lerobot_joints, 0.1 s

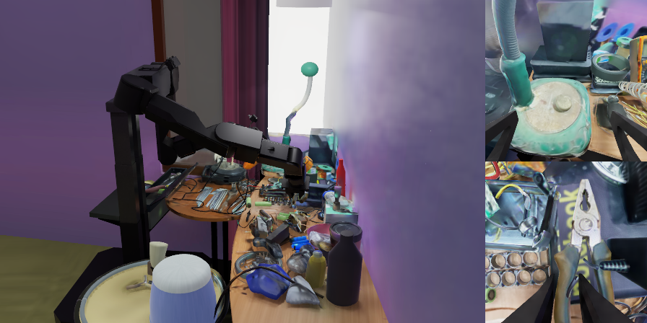R joints -66 8 54 -15 -4 70 11, 597 -111 44, 7 46 -88, 99 -13 1, 25. L joints -1 -5 2 113 4 1 -43, 447 236 148, 93 2 -36, 1 -100 -2, 99. Camera 570 -1825 810, -10 93 -34, 99 11 0
{"right_j1.pos": -66.3, "right_j2.pos": 7.7, "right_j3.pos": 54.0, "right_j4.pos": -15.1, "right_j5.pos": -3.8, "right_j6.pos": 70.4, "right_j7.pos": 11.3, "right_grip.pos": 25, "left_j1.pos": -0.8, "left_j2.pos": -5.5, "left_j3.pos": 1.7, "left_j4.pos": 113.0, "left_j5.pos": 4.3, "left_j6.pos": 0.5, "left_j7.pos": -43.2, "left_grip.pos": 99}

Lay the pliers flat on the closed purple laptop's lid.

{"right_j1.pos": -66.2, "right_j2.pos": 7.1, "right_j3.pos": 54.3, "right_j4.pos": -14.4, "right_j5.pos": -3.6, "right_j6.pos": 70.1, "right_j7.pos": 11.4, "right_grip.pos": 0, "left_j1.pos": -1.1, "left_j2.pos": -5.2, "left_j3.pos": 1.5, "left_j4.pos": 112.9, "left_j5.pos": 4.0, "left_j6.pos": 0.6, "left_j7.pos": -42.8, "left_grip.pos": 99}
